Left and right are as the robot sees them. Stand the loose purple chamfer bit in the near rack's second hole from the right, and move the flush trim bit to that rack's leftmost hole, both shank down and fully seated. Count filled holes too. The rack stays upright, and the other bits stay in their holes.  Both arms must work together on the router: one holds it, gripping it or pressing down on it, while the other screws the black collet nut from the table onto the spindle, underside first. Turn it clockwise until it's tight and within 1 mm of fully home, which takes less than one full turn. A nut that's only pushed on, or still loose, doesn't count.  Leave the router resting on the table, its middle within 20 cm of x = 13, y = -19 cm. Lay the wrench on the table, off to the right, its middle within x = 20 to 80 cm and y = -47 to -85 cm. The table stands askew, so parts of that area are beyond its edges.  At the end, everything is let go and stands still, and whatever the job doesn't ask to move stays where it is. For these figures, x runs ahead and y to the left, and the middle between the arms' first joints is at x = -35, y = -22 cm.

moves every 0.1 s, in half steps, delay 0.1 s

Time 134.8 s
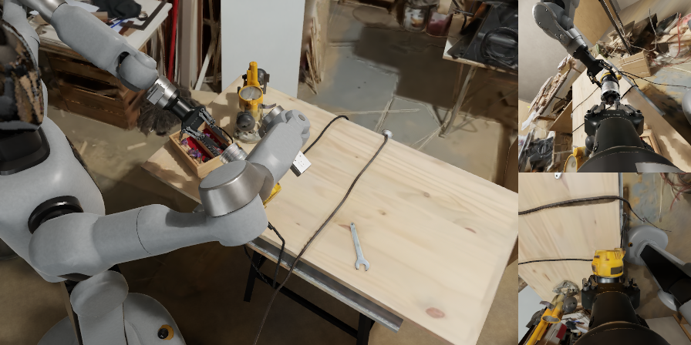C550 R496766464471592527433500426068e491663364 L477750484573562471432560459026e348664543

L499504497482516491500
L499506497464532482500
L501514516460532482500
L506510519464528482500
L506508519482514491474
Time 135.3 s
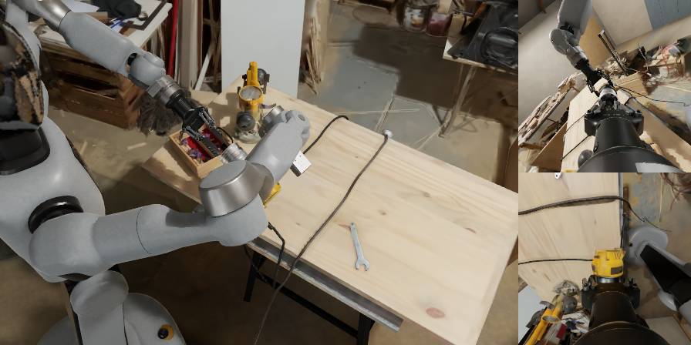C550 R496766464471592527433500426068e491663364 L476750481570542442430559460026e347673546

L505508516496502498474
L502498501500500500483
L503498499500500500484
L503498499500500500484
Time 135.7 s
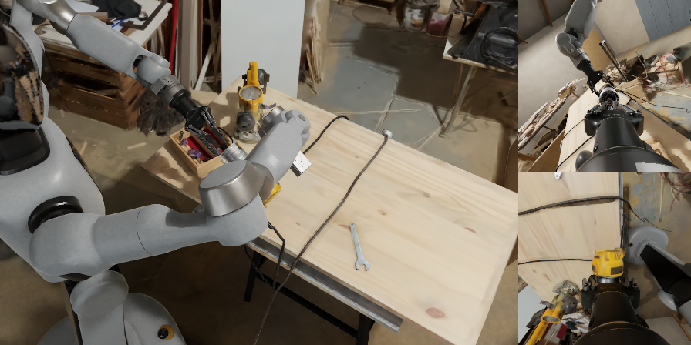C550 R496766464471592527433500426068e491663364 L477752483568538438430559459017e349675547

L502498501500500500484
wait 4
L500498500509494505490
L501498498517488511490
L500498496520486513490
